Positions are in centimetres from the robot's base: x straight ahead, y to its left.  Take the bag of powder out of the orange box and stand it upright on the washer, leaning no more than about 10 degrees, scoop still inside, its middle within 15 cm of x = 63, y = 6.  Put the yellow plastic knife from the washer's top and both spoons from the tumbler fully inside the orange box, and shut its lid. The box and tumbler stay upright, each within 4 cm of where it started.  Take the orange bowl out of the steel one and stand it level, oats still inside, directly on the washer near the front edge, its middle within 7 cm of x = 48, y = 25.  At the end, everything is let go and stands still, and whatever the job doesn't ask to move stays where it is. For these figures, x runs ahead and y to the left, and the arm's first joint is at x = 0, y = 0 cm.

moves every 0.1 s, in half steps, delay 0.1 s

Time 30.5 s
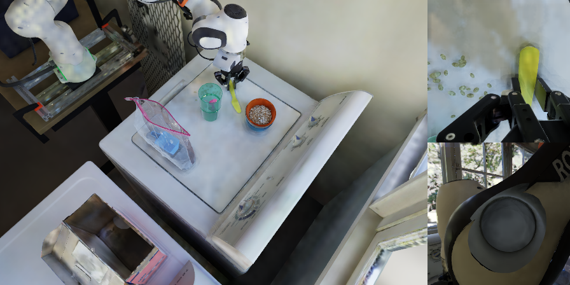C563 R517743433501600495598500521020e412619448

R487418506
R484424510
R480436513
R479452517
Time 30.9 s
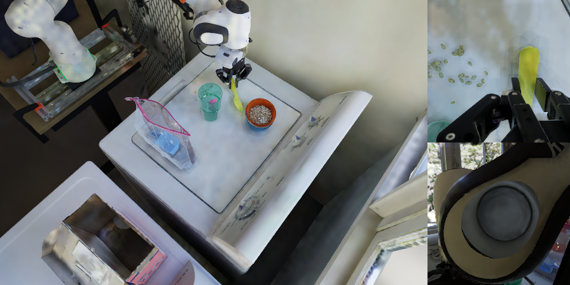C563 R519737432501600494598500521020e411618448

R477462517506498503490
R477466517506498503490
R477466517506498503490
R479468517506498503490
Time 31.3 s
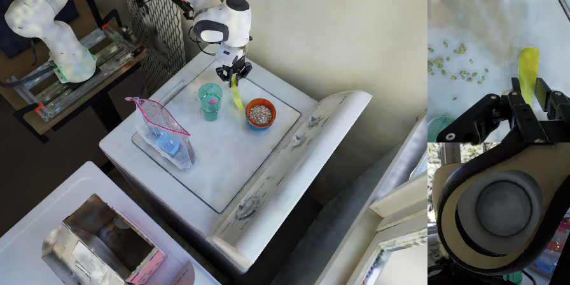C563 R518735432501600494598500521020e410617449

R480476513
R483488506
R488498500
R494506497
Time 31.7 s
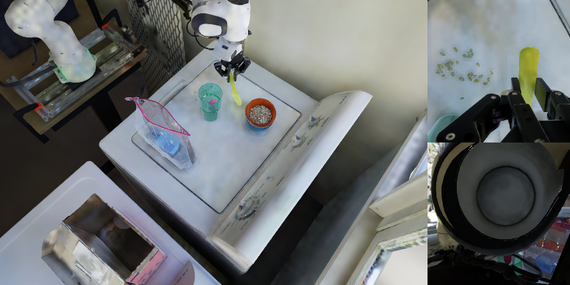C563 R516732434500600496598501522020e408614449

R500506498
R506504499
R508502501
R510502501
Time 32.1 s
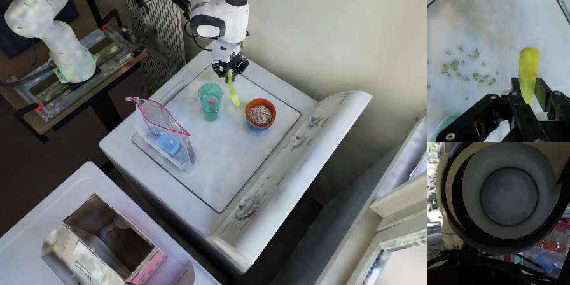C563 R515732434499600496598501522020e408614449

R510502499
R508502499
R508502499
R508502499
R506502499
R506504499
R504504499
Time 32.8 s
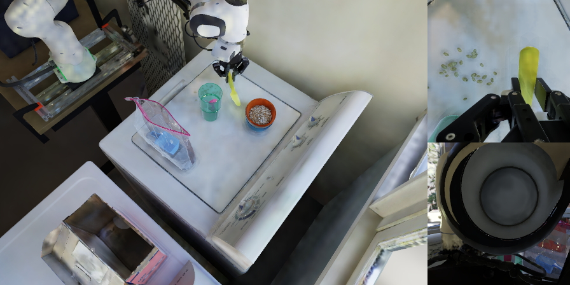C563 R515732434500600496598501522020e408614449

R504504499
R502504502500492500490
R499506506500482502490
R494506511500468502490
R490506515500458502490
R488508514500452502490
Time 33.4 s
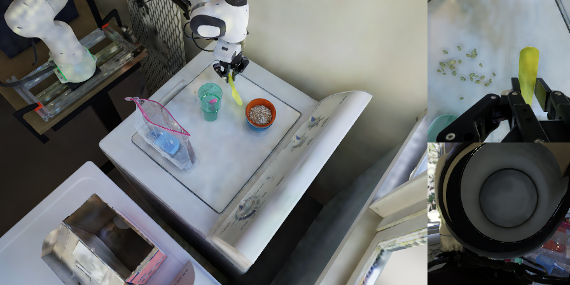C563 R516733436500600497594501533020e408614449

R484510512500448502490
R483512506497446504490
R484512502497444504490
R488514496495444503490
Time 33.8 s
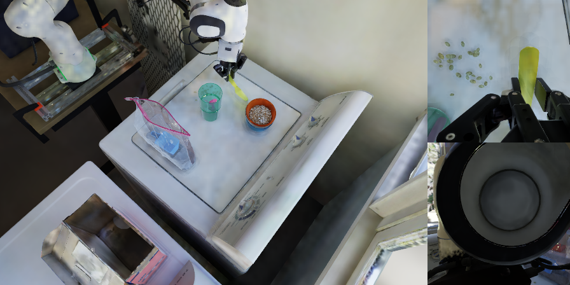C563 R515734438500600499583501556020e408614448

R491514493496444501490
R494514489496444501490
R496516489496444501490
R496516487495444503490
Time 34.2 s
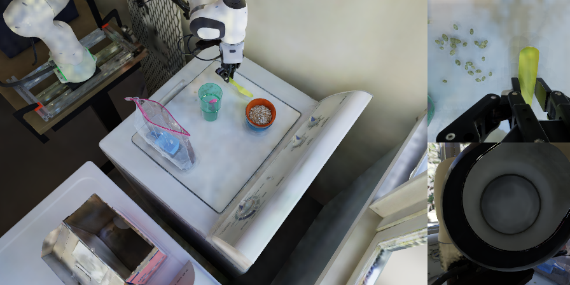C563 R514736438499600499562501578020e408616446

R500516488495444503490
R502514488496446501490
R504512488496446501490
R506512487496446501490
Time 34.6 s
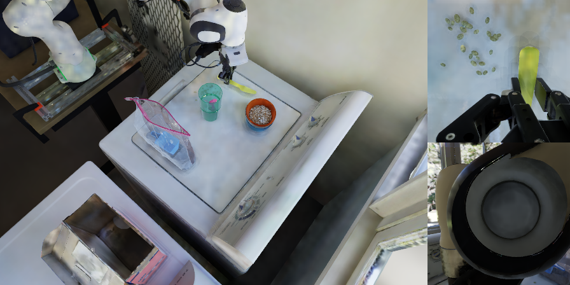C563 R514738438498600499539501592020e409617444

R508512487496446501490
R508514487496454501490
R508514487496464501490
R506516487496476501490
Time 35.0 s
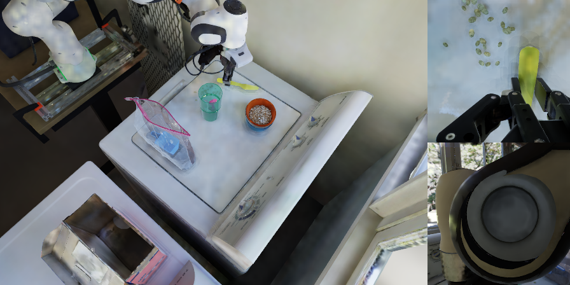C563 R514740438498600499521501598020e409618443

R506518489496484501490
R504520488494490501490
R506514489494494499490
R506508489494494499490
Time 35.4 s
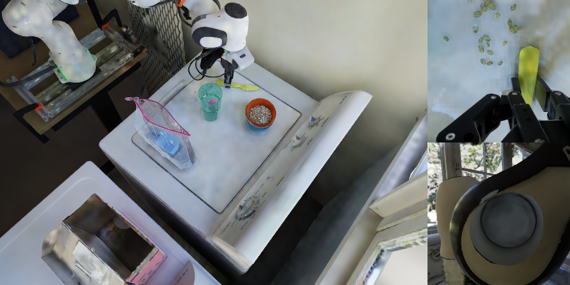C563 R514743438497600500516501599020e410620442

R506504489494496499490
R503504490494496499515
R503504490494496499515
R503504490494496499515
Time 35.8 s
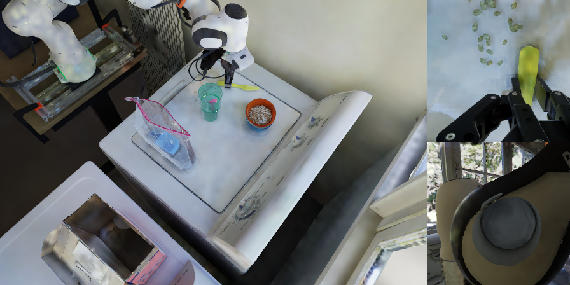C563 R514743437498600499515502599031e411620442

R503502492496498499508
R503500494
R503498496
hold
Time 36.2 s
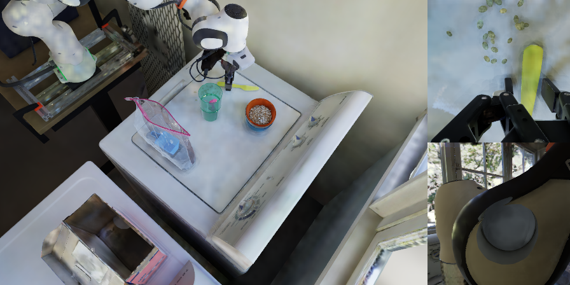C563 R515743436498600497514503599035e411620441

hold
hold
hold
hold
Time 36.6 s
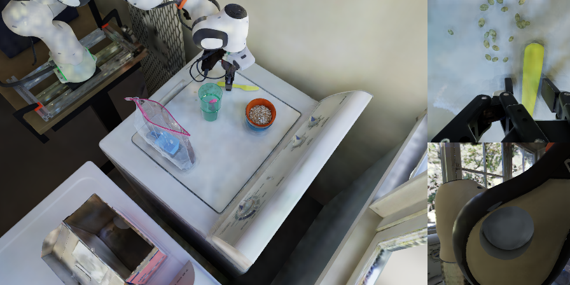C563 R515743436498600497514503599035e411620441

hold
hold
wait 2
R495496503501500492500
R491490505504500484500
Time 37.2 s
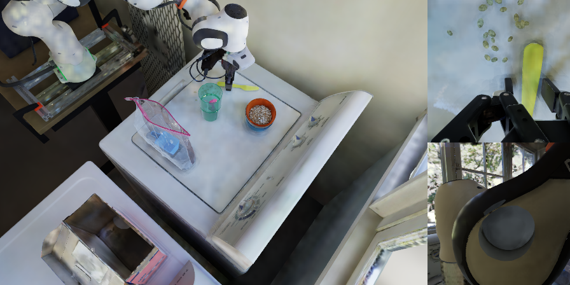C563 R515743437499600497515503599035e410620441

R484482510506500471500
R470474510508502463500
R456464510504502456500
R446460510503502456500
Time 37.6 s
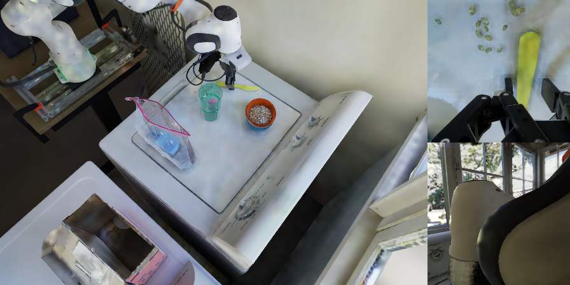C563 R518742438517598502515496599035e406617439

R440458509498502459500
R440460509495502463500
R445462506493502467500
R450466499490504470500
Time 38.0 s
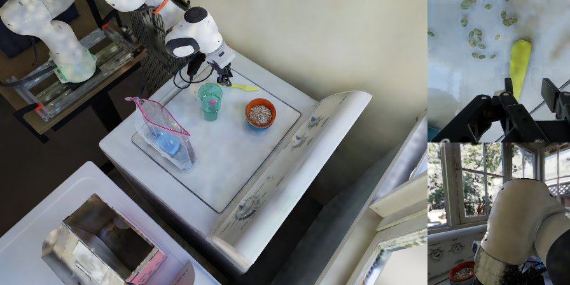C563 R515738440538592503514491599035e400611441

R453468491486504472500
R459466492484504471500
R462464496484504471500
R466458499484504471500
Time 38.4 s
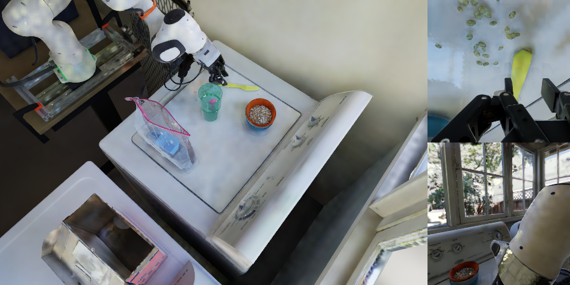C563 R511737439553585496513496599035e401608450

R470458500484504473500
R472458496484506473500
R475464492487504482500
R480474487490502488500
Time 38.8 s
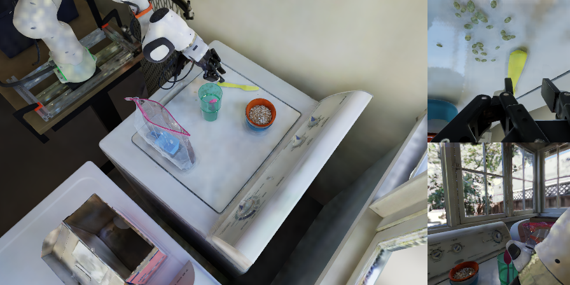C563 R508734442562578492514499599035e403607461

R485482480491502495500
R488482474492502497500
R489484476492502497500
R490484482494502497500
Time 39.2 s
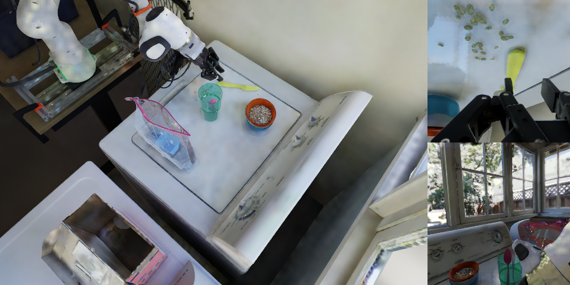C563 R508733440563577490515501599035e403607464

R492486489
R493490495
R494490499
R496492499
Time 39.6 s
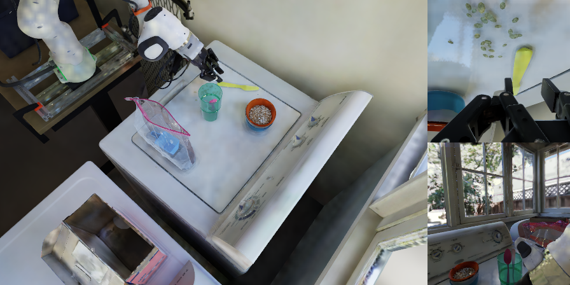C563 R507732439564576488515502599035e402606465

R496494499
hold
hold
hold
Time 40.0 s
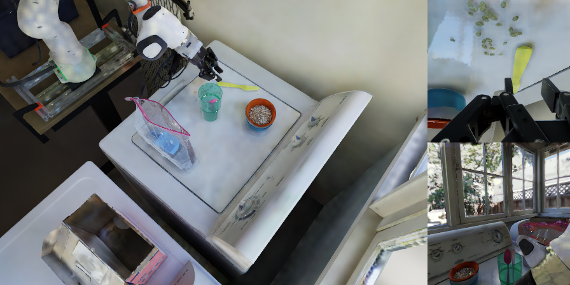C563 R507731439564576488515502599035e402606465

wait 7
R504522499
R506536499
R506544499
R510548498
R516542498
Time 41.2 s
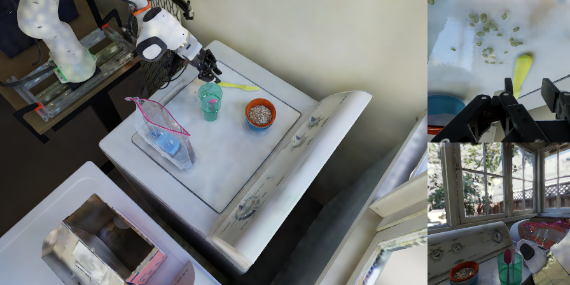C563 R505736439562578488515503599035e404607465

R520536499501498496500
R522526499
R522524499
R522522501501498494500
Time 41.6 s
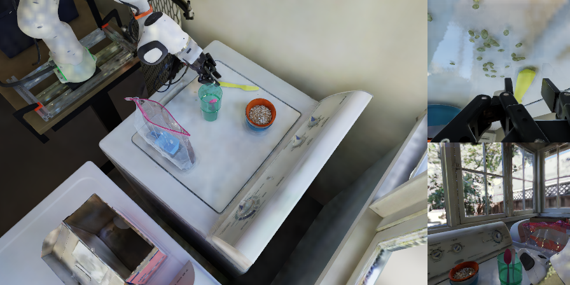C563 R505739438562578488515503599035e406610465

R520520503501498494500
R520518503501498494500
R518518503
R518516503
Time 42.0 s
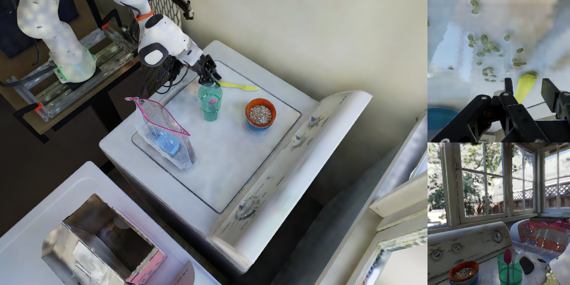C563 R505741439562578488515504599035e408611465

R518516503
R518514501
R518512501
R518510501
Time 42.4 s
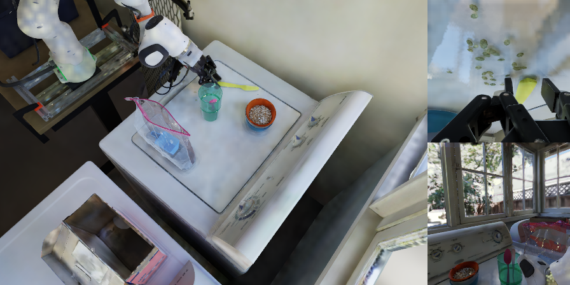C563 R505742438562578488514504599035e409612465

R518508503
R518508503
R516508502
R510506499
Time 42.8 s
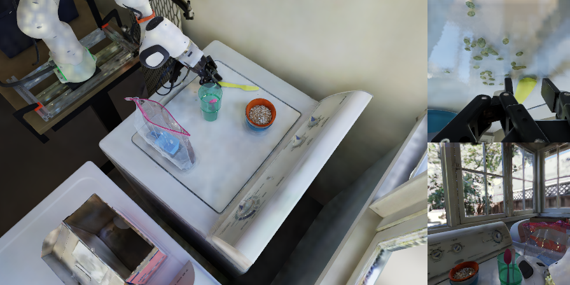C563 R507742439564576489514503599035e410613465

R506504499
R500504500
R498506502
R496506501
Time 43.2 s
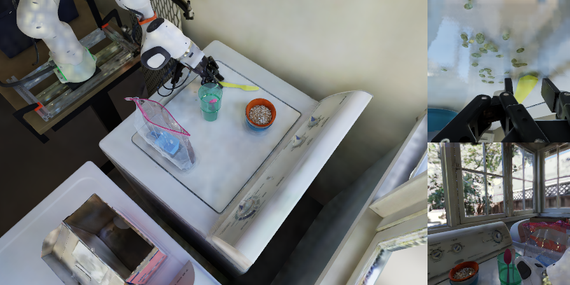C563 R508742439564576489514503599035e411614465

R496506501
R496506501
R496506501
R496506501
R496504501
R496504501
R496504501500502502464
R496504501500502502464
R495506503500500502467
R495506507500498502478
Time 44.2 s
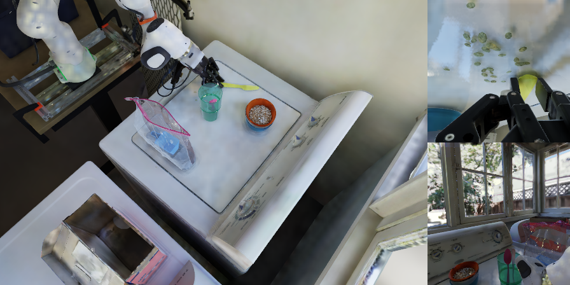C563 R508742438565575488516502599021e410614465

R495508507500498502479
R495508507500498502479
R495506507500498502479
R495506507
R495506507
R495506507
R495508507
R495502507
R495496507
R495492507
R495490507
R495486507
R495482507
R495468507
R495454507
R495436507
R495418505
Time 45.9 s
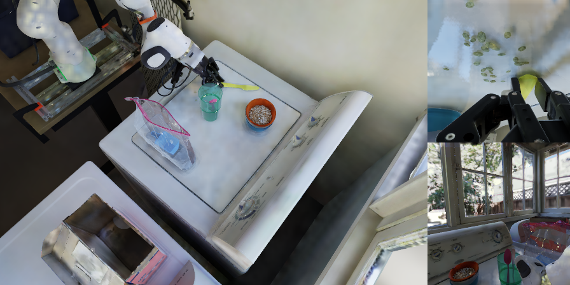C563 R508742438564576488516502599021e409613465

R495422505
R491434505
R487450504
R487460504
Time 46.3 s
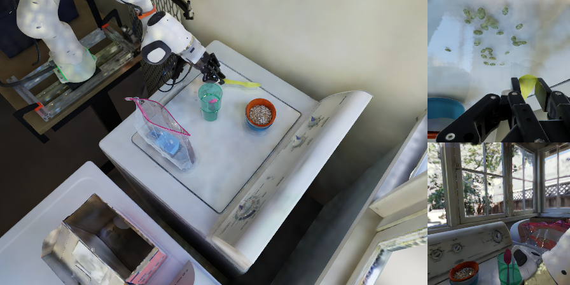C563 R509736438563576488516502599021e405609464

R489464504
R493466503
R496472501
R498480498
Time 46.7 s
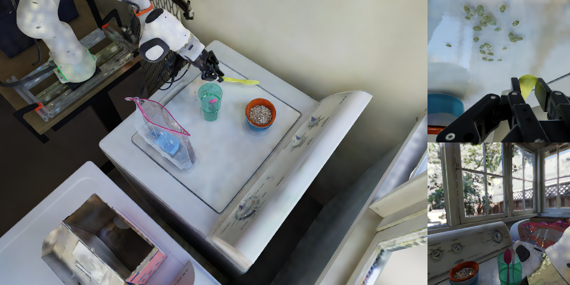C563 R508732439564576489515502599021e403607464

R499490496
R501500494
R503504496
R504506499
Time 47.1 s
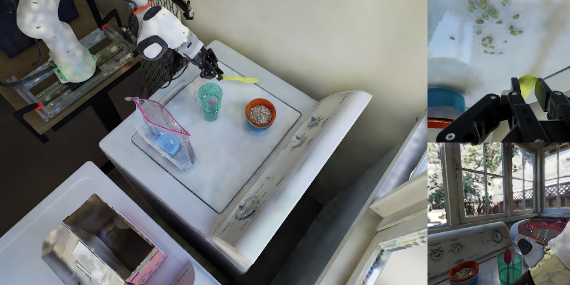C563 R507731439564576489515503599021e401606464

R504506501
R504506501
R504506499
R504506499
R504506499
R504504499
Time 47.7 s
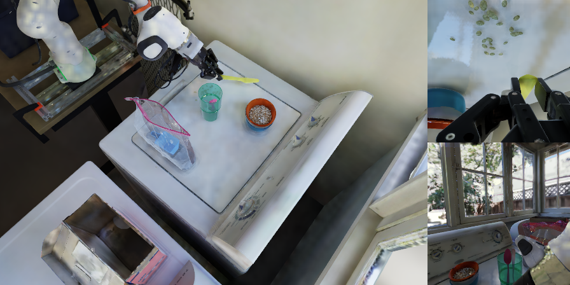C563 R507732439563576489514503599020e401606464

R506502499
R506498499
R508498499
R508496499
R506498499
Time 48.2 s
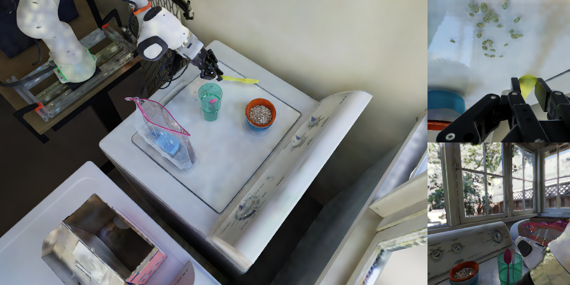C563 R507732439564576489514503599020e402606464

hold
hold
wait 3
R494472487497500504490
R488444474493498505490
